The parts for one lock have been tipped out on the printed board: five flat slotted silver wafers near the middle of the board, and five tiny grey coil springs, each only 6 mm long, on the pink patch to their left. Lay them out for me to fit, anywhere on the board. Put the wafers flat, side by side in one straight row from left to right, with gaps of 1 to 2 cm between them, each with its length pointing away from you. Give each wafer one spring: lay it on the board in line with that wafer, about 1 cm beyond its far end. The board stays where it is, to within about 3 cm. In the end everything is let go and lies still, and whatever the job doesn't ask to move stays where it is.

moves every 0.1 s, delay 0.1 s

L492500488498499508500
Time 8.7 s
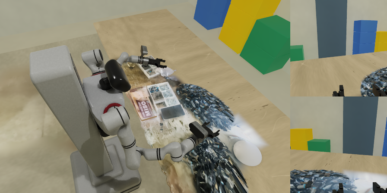C550 R603734392576525560562499422063e488724342 L540734537596525510511499401063e429725487

L484501476497497515500
L476502465498497522500
L470506459496496526500e500493519
L469504457497497527500e511487531
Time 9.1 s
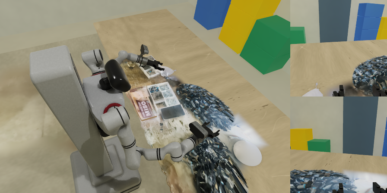C550 R603734392576525560562499422063e488724342 L533735526587548511516494402063e430725488

L467506459497497527500
L469506458497497526500
L470505457497497525500
L470506456497498523500
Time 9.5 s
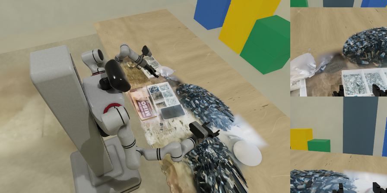C550 R603734392576525560562499422063e488724342 L520738508562577511525493403063e441718499

L470507456496498522500e534459531
L471509455496498522500e525451541
L466512461498499523500e527452528
L468512460498499521500
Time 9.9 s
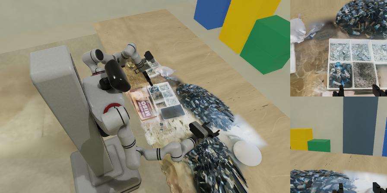C550 R603734392576525560562499422063e488724342 L508742488534594506533494406063e456704507

L470514458497499519500
L470516455497499517500
L469518454497499516500e519498480
L475515463498500511500
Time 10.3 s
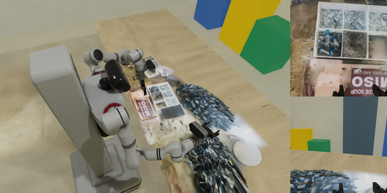C550 R603734392576525560562499422063e488724342 L495748471508600502537499407063e466697504

L482511472498501506500
L491506486e503498497
L497502496e502495503
hold
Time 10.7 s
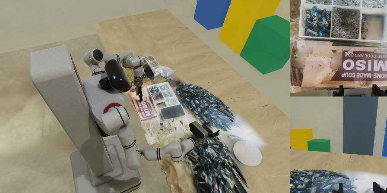C550 R603734392576525560562499422063e488724342 L489752462500600499537500407063e469698500

hold
hold
L509510503500495500460
L518520505500490500460
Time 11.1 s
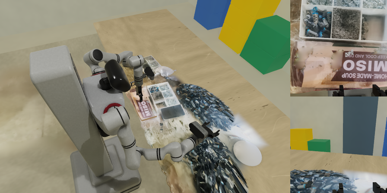C550 R603734392576525560562499422063e488724342 L490753462500600500538500407057e469698501

L527531508500484500460
L531537508500482500479e497500503
L526532507500485500491e500497503
L521522507500490500500
